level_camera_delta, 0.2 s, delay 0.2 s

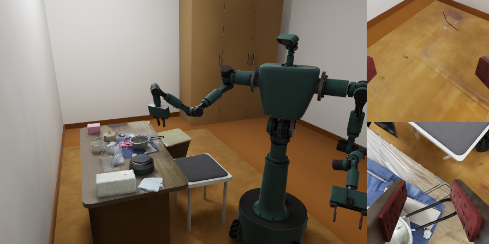R -149 665 1775, 12 98 17, 82 0 -57, 36. L 695 801 955, -39 59 -70, -86 2 50, 86. Base. Head -45 39. Camera 822, 0 34 94, 100 0 0

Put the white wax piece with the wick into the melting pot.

R500500500500500500500 L500500500500500500500 B519496513
